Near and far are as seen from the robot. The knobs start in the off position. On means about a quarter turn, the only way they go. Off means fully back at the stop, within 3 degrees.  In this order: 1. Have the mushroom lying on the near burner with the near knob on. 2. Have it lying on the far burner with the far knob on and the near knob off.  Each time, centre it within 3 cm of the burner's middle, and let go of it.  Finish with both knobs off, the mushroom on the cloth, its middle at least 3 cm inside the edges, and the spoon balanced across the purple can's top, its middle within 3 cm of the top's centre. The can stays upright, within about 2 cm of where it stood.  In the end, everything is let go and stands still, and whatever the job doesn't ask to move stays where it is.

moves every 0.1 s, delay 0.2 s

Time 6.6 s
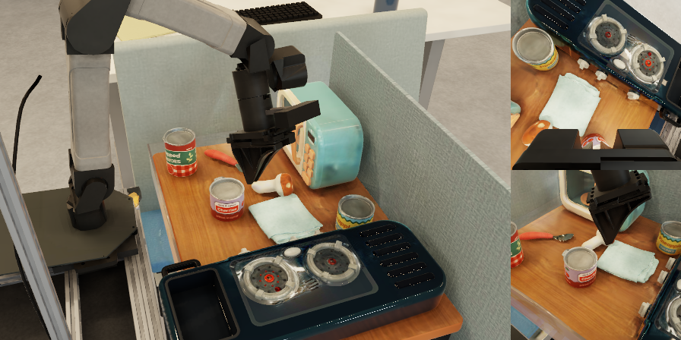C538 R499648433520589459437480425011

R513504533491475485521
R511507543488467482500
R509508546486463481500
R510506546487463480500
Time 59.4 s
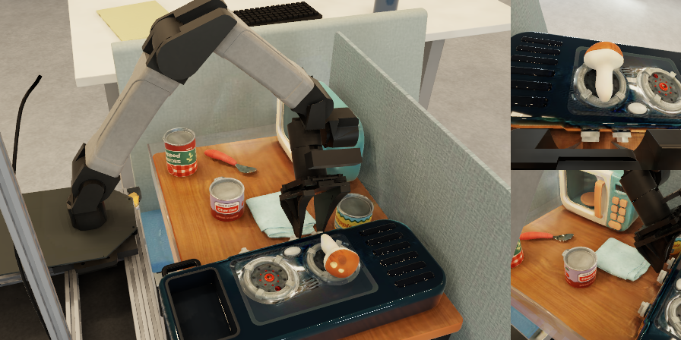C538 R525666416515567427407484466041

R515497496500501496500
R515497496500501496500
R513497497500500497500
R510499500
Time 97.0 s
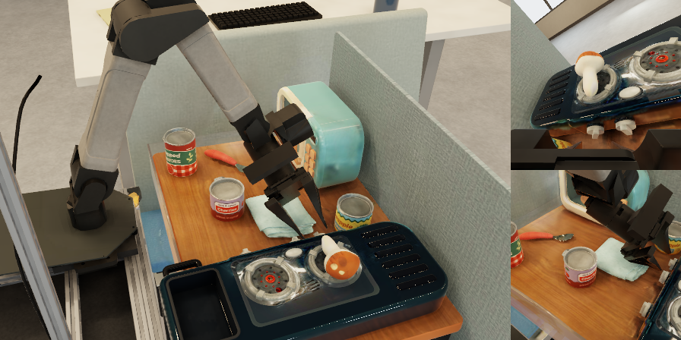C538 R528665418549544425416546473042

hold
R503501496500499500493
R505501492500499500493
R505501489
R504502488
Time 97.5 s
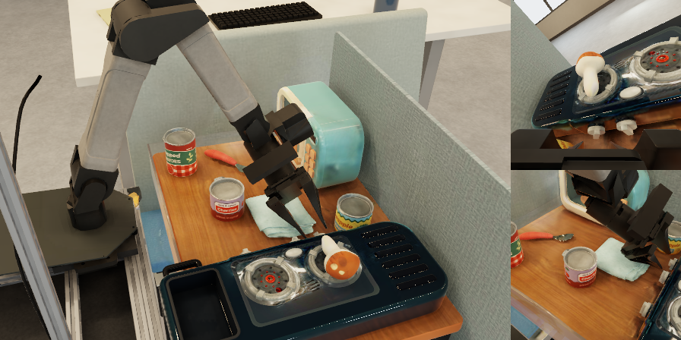C538 R529665418550544425417548472032

R502503488
R501504490
R499505493501499503500
R499505495501499503500
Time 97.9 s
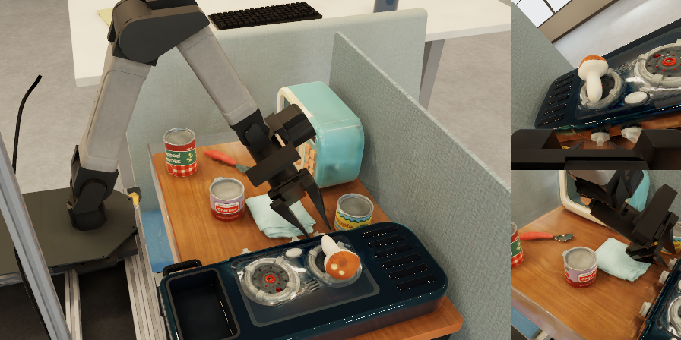C538 R531664416550542425417549472036

R499505495501499503500
R499505495501500503500
R499505495501500503500
R499505495501500503500
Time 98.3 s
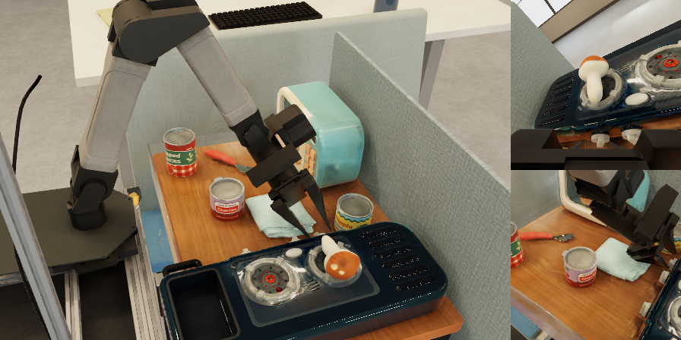C538 R531664415551542425417548471036

R498504495501500503500
R498503495
R497502495
R497501496
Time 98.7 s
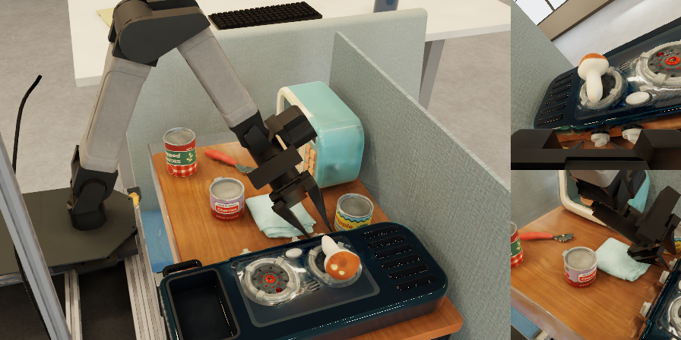C538 R531665415551544426417548472036

R497501498
R498501499
R498501499
R498500499
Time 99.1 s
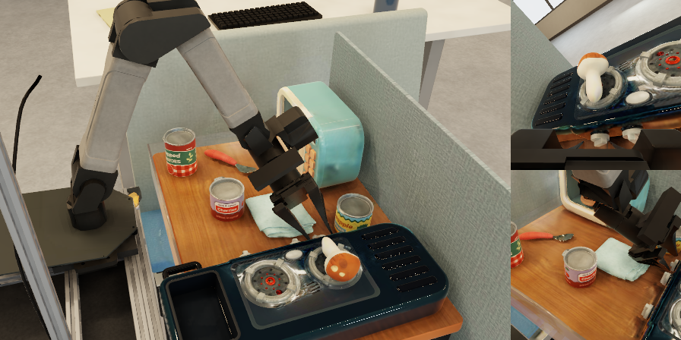C538 R531665415550545426416547472036

R498501499
R498501499
R498500499
R498500499
hold
R502498503
R503497503
R502498503
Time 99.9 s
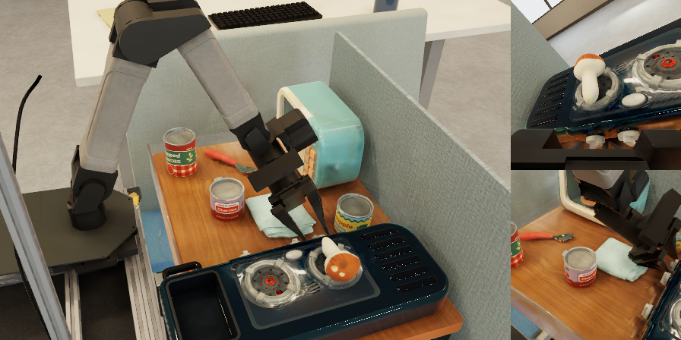C538 R530666413548545425415545472036

R502498503
R502498503
R502498502
R503497501
R504497501
R504497500
R504497499
R504497500
R504497501
R504497501
R504497501
R504497501
R503497501
R503498501
R502498500
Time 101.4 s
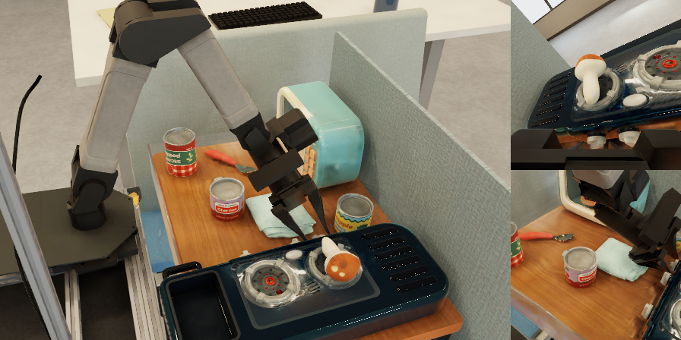C538 R530666413549545425415545472036

R501498500
hold
hold
R501499499
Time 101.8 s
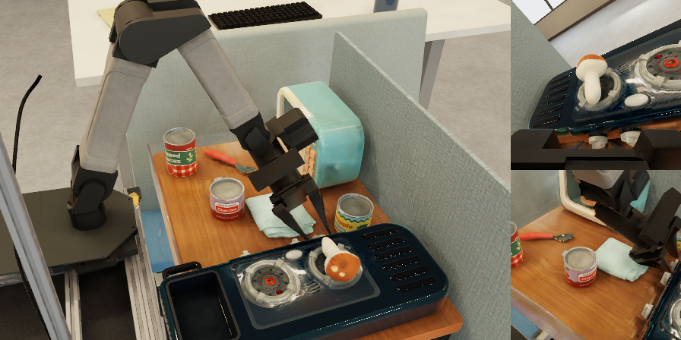C538 R531666413549544425416546472036

R501499499
R501499498
R500500498
hold
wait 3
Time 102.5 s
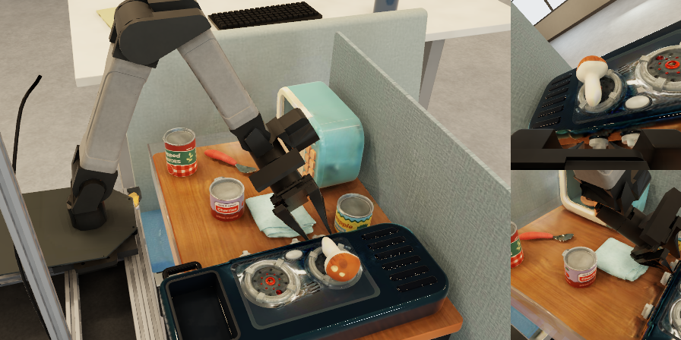C538 R531665413549544425416546472036

hold
R499500500501499500487
R499500500501499500487
hold
hold
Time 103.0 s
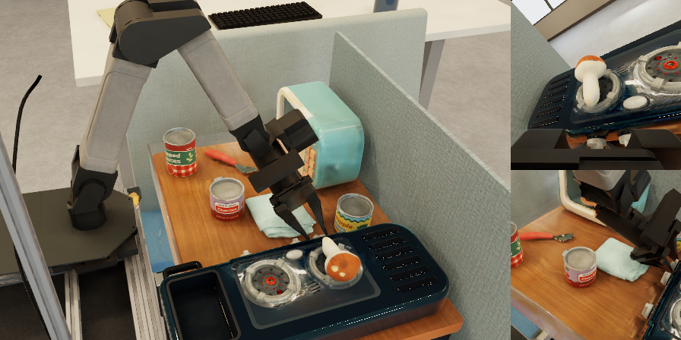C538 R531666413549544425416546472025

hold
hold
R497501500500499506500
R493504499499498511500
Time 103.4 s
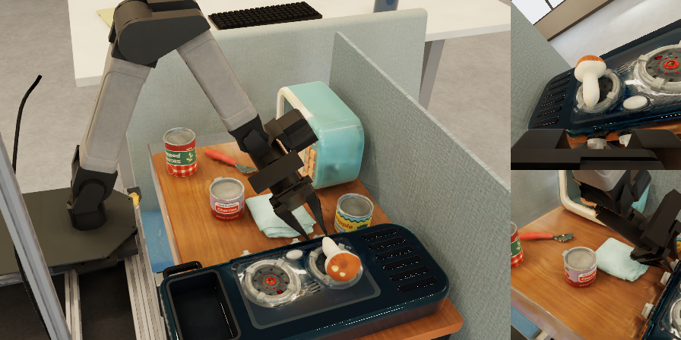C538 R531666413550545426416546472025

R491505499499498515500
R490506499499498518500
R488507499499497522500
R486508499499497524500
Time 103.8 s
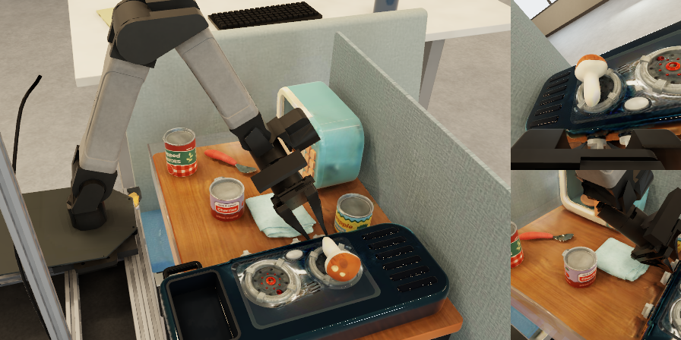C538 R530666413548549427414541471025

R485508499499497525500
R485508498498498526500
R486508497498499525500
R488509496497500524500
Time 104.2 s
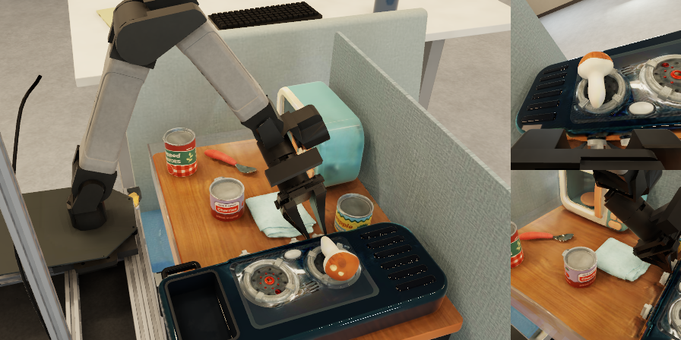C538 R529666413541558430409525468025

R488508496497500524500
R487509496497500524500
R488508496497500523500
R489507496497501523500
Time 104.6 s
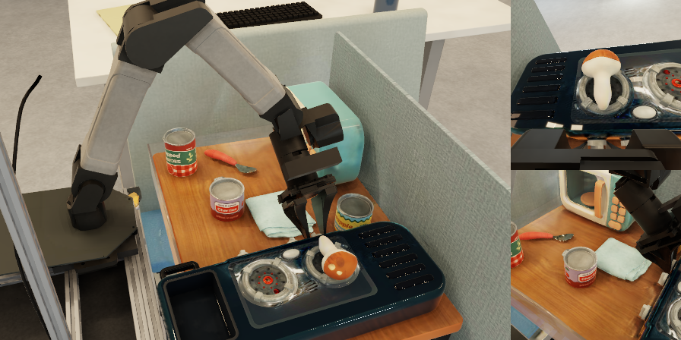C538 R528666413530565430406508467025

R491506497497501520500
R493505497497501517500
R498502498498501512500
R503500499498501509500
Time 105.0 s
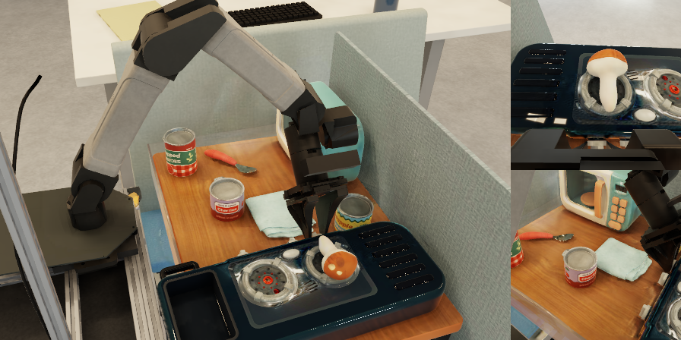C538 R528666413520568430406493466025

R503500499498501506500
R503500498497501504500
R502500498497501502500
R502501498497501502500
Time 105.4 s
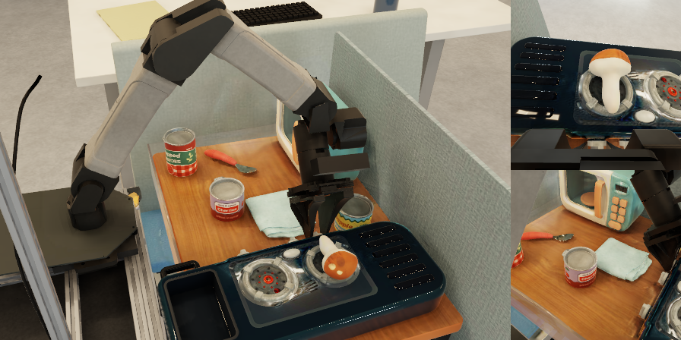C538 R528666414516570431407488466025

R502501498497501502500
R502501498497501502500
R502501497497500501500
R502501498
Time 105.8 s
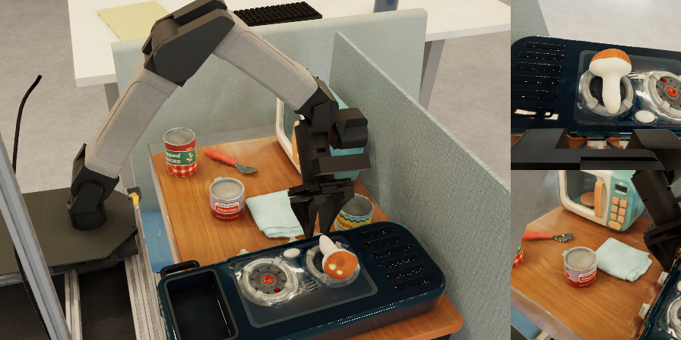C538 R528666414514570430407486467025

R502500498
R502500498
R502501498
R502500498
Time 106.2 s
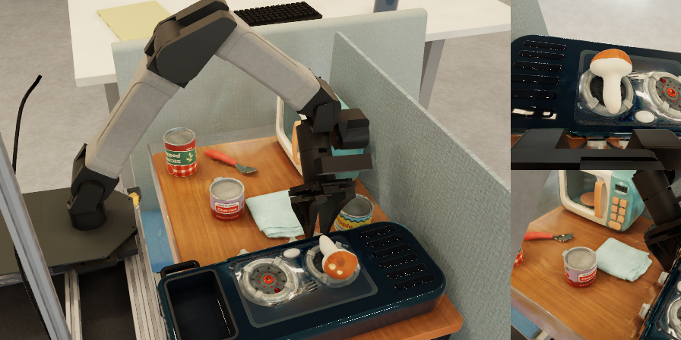C538 R528666414514570430407485467025

R501500499
R501500499
hold
hold
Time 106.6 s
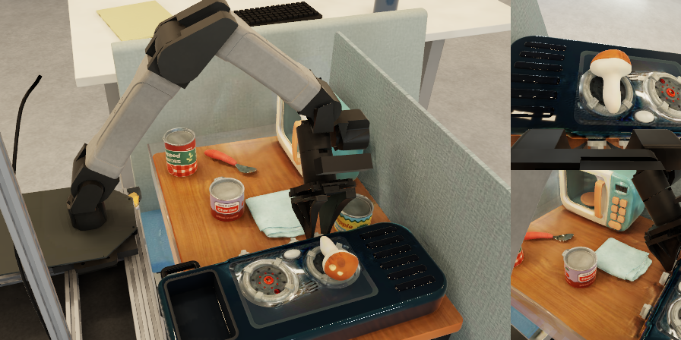C538 R528666413514569429407485467025

R501500500499500500520
R501500500500500500520
R501501501501500500512
R500503503
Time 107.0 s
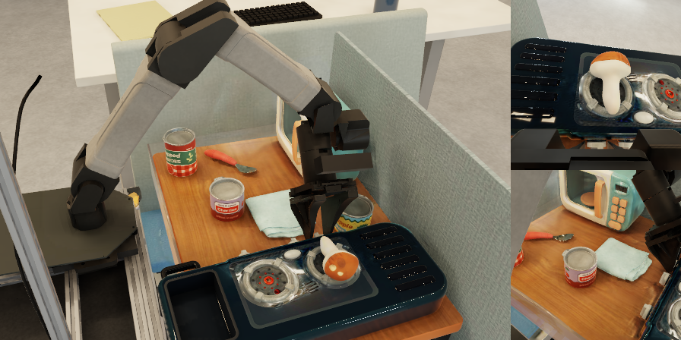C538 R529665412514567427407485467048

R499503504
R499503504
R499503503
R496503508503501501500
R492503513504501502500
R492502515504501502500
R491501516503500502500
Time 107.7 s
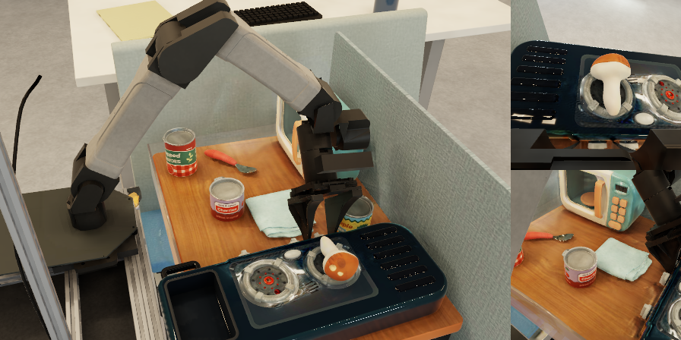C538 R529665413515568428406486468045

R492501514503500502500
R493501509502500503500
R493501505502501503500
R493501503501501503500
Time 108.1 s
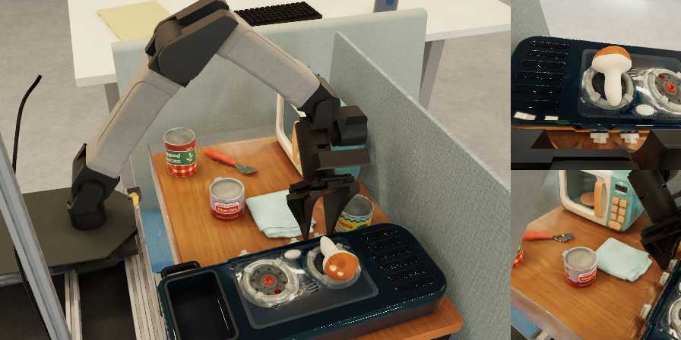C538 R529665416515569429406487468045

R493502503501500503500
R493502503501500503500
R494502503
R495502503
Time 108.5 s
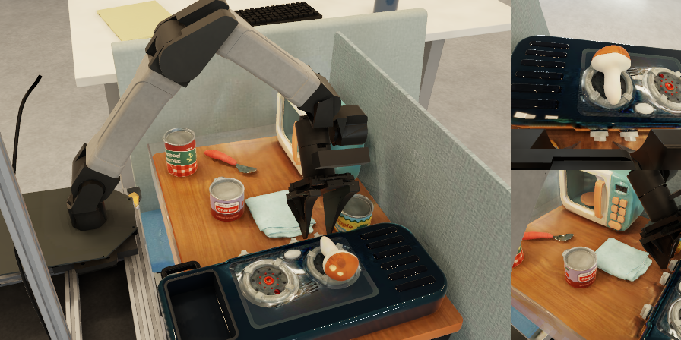C538 R528665416514569429406486468045

R497501502
R498501501
hold
hold
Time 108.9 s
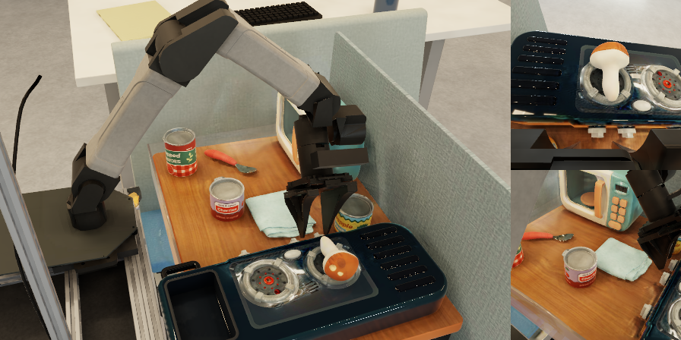C538 R527665417513570430406485468045

hold
R508495502502500490500
R516490505504501480500
R516489505505501475500
R519481506505501471500
R523477505504501470500
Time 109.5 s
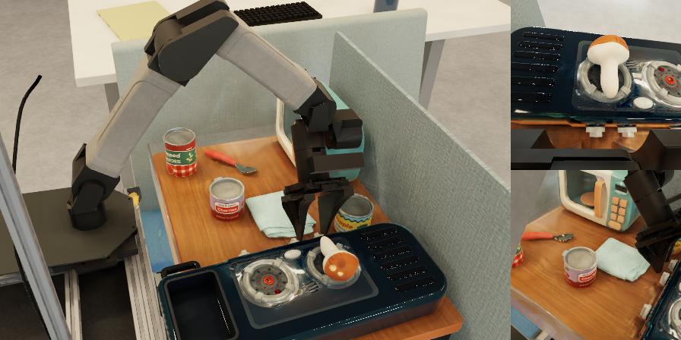C538 R525669417516570430406489468045

R523478504503501470500
R521481501501502472500
R518482499499502473500
R513484497498502478500
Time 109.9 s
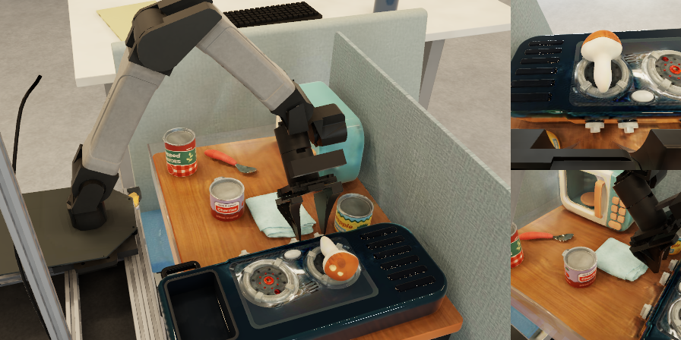C538 R526669418529569433406509468045

R507486496497502482500
R507486496498502485500
R508486496499502488500
R508487496499502491500
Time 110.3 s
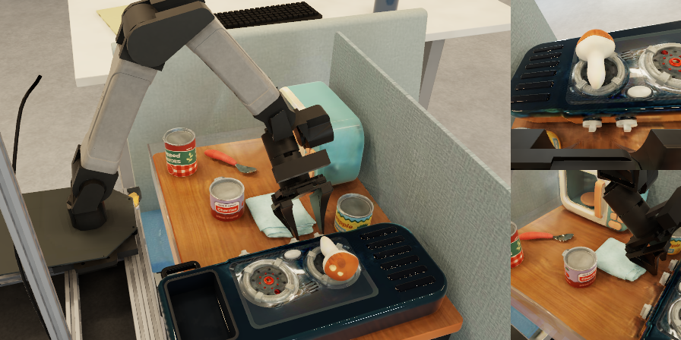C538 R526669418536564432407519468045

R508487496500502492500
R508487496500502492500
R508487496500502492500
R507488497500502492500
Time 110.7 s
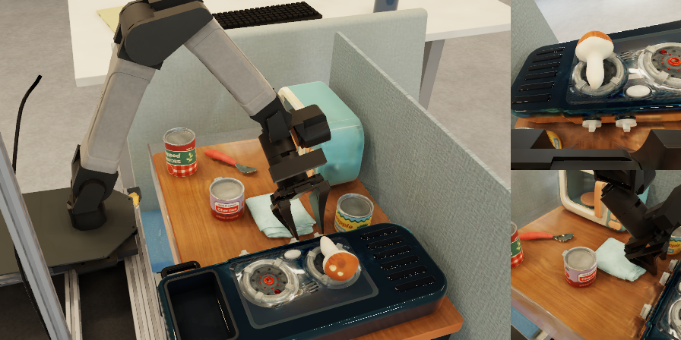C538 R526669418537563432407520468045

R506488498499501494500
R503490498499501497500
R501495498
R499499498
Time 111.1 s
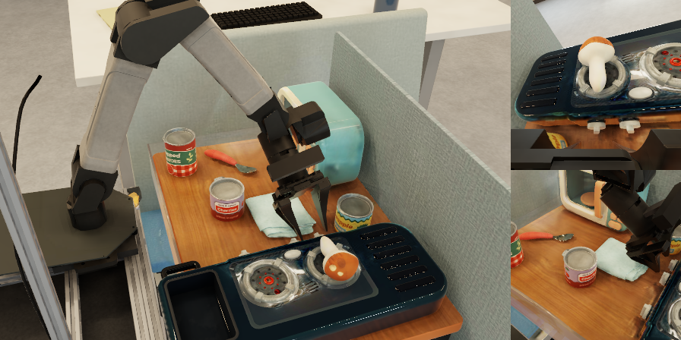C538 R528666418541560432409527469045

hold
hold
hold
hold
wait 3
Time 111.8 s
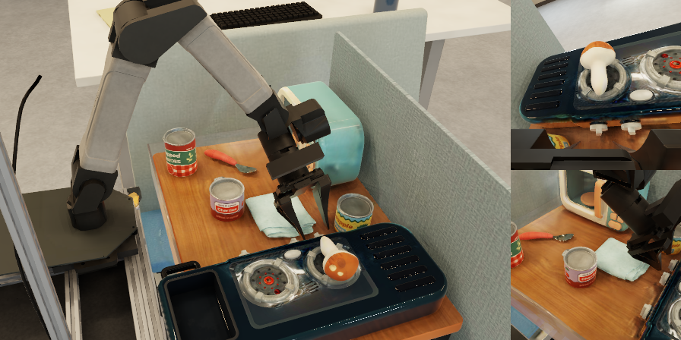C538 R528666418541560431409527470045

hold
hold
hold
hold
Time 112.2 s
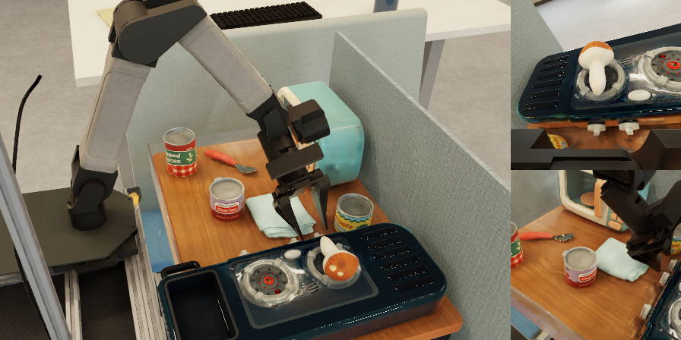C538 R528666418540560431408526469045

hold
hold
hold
hold
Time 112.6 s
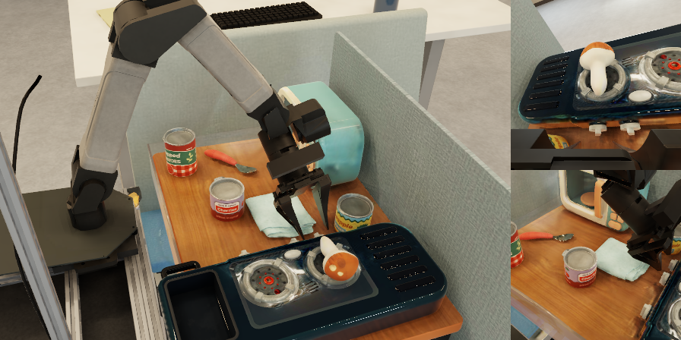C538 R528666418540560431408526470045

R503500497
R506499492
R507499490
R506500491500499499500
R505501495
R504502497
R502503499
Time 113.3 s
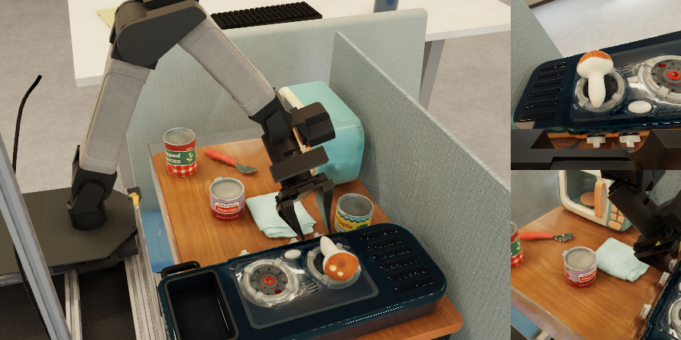C538 R529665413538560430408525471045

R499504500
R498504502
R497505502
R497505502
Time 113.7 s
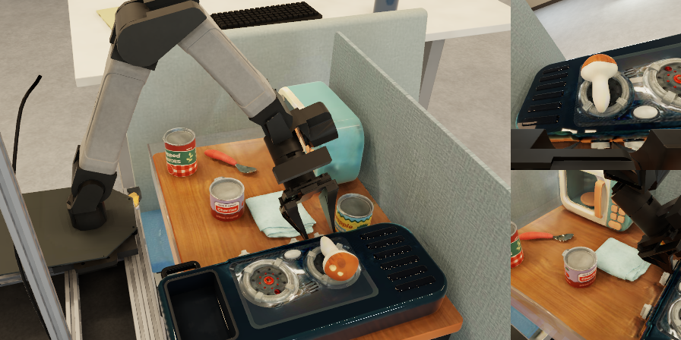C538 R531665413540559430408526470045

R497505502
R497504502
R499501502
R501499502
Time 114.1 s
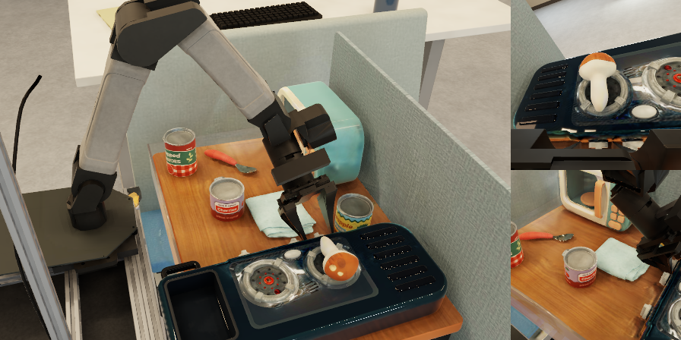C538 R530666413540559430408525470045

R501498502
R501498501
hold
hold
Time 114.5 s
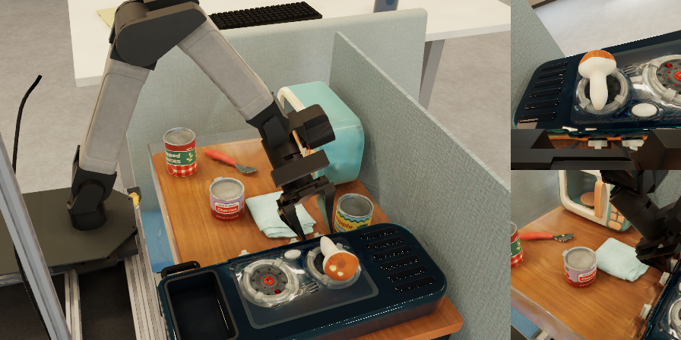C538 R530666413541560431409527469045

hold
hold
R499501500500501501477
R499500500500501501477
R499500500500501501490
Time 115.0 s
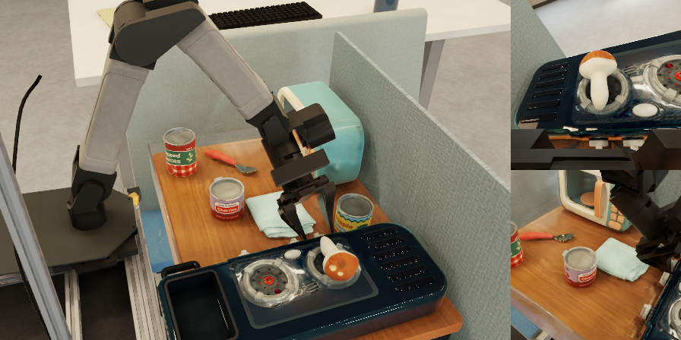C538 R530666413541560431409527469033

hold
hold
hold
R495503499499500506500
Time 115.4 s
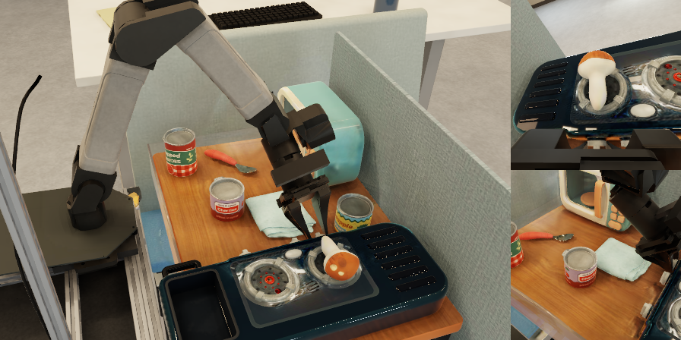C538 R530666413541560431409526469025

R489506498499500512500
R488508498498499516500
R489509497497499517500
R489510495496499519500
R488510494496499522500
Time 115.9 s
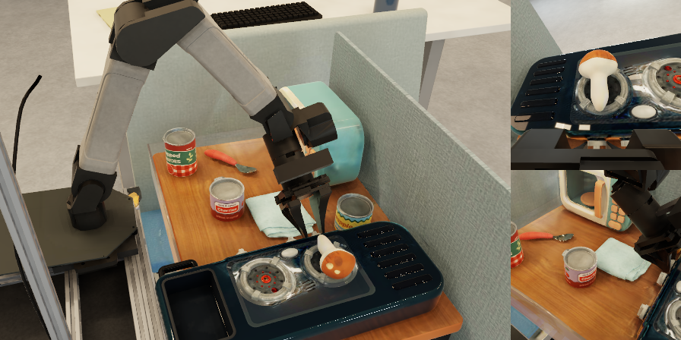C538 R528666414535564432407517469025

R489509495496499523500
R490509495496499523500
R492508495496500519500
R493507496497500516500
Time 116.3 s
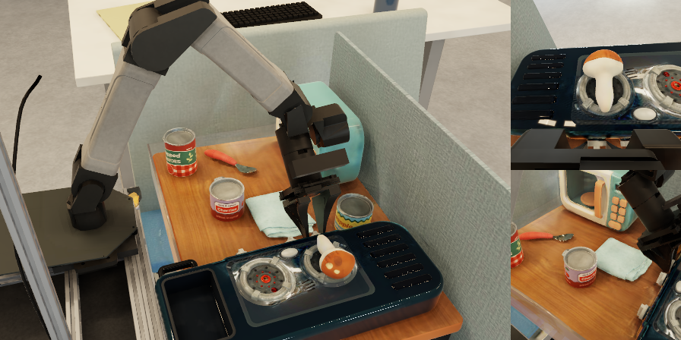C538 R528666414524567430405501468025

R498505496498500512500
R503503497498499509500
R502504497498499507500
R502504497498499504500
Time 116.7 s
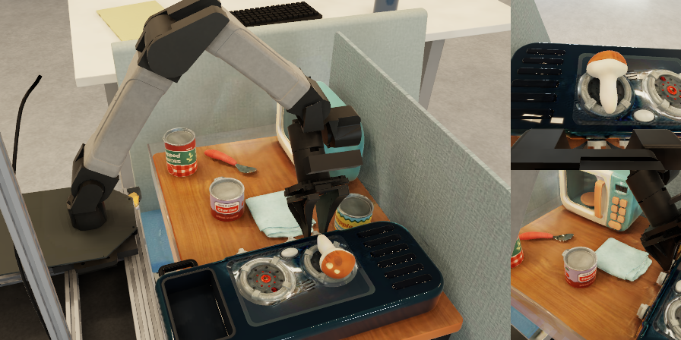C538 R528665414517569430405491469025

R502505497498499503500
R502505497498499503500
R502505497498499503500
R502504497498499502500
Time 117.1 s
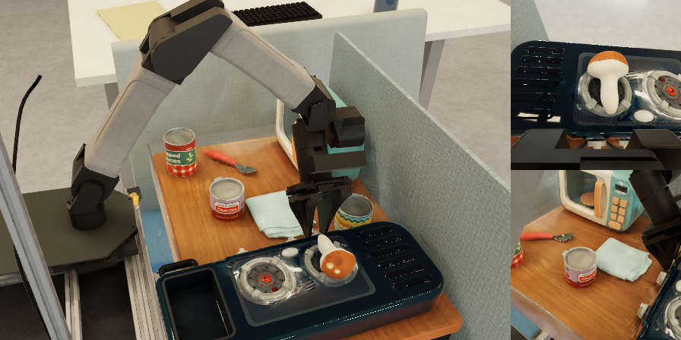C538 R528665414516570430406490469025

R502504497
R502504497
R502504497
R502504497
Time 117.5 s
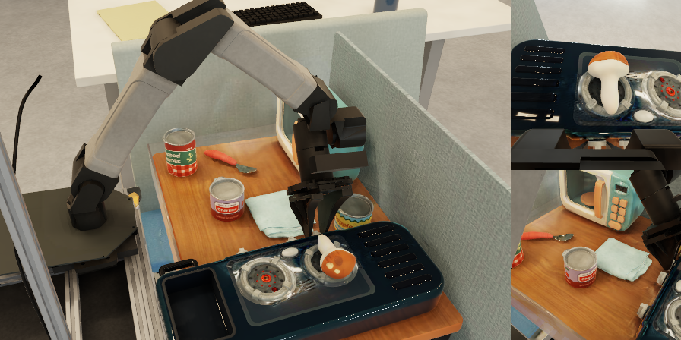C538 R528665414515570430406488469025

R502502497
R502502498
R502502498
R501502498
